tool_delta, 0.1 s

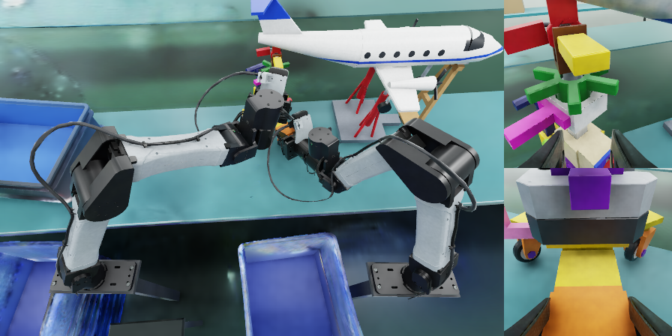R 99 653 504, -47 27 84, 87 0 48, 50. L 55 489 513, 24 14 96, 97 3 -24, 32. Camera 714, -1 87 49, 100 1 0

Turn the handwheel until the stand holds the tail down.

R500500500500500500488 L515498490499503498501
